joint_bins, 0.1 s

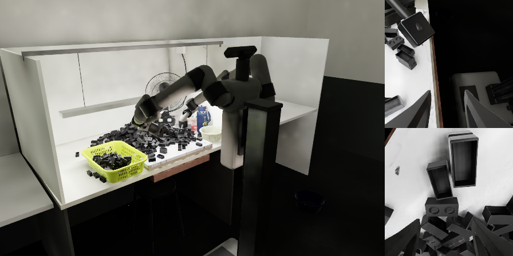R joints -66 10 -93 -52 -12 -2 -52, 510 -75 50, 9 -7 -99, 71 70 1, 57. L joints -41 55 -56 -88 34 -5 -70, 412 112 151, -21 -81 -55, -97 14 18, 36. Camera -848 990 753, 72 -60 -34, -64 -77 0

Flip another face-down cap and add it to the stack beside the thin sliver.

131 128 128 129 124 127 130 166 128 128 128 128 128 128 128 102
